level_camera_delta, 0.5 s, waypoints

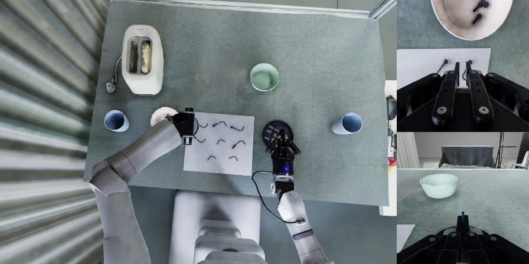R 318 989 149, 8 17 98, 100 0 -8, 4. L -33 973 170, 3 99 16, 5 -16 99, 12. Camera 1049, 0 99 15, 100 0 0

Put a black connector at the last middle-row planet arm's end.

R500500500500500500496 L427496526498566514499
